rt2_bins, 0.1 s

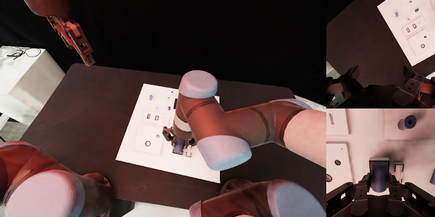R 180 -42 46, -15 2 -99, -17 -99 0, 31. L 332 248 309, 2 1 -100, -67 -74 -2, 85. Camera 26 23 548, 52 0 -85, 3 -100 2

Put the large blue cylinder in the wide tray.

0 128 128 128 128 128 128 242 128 128 128 128 128 128 0
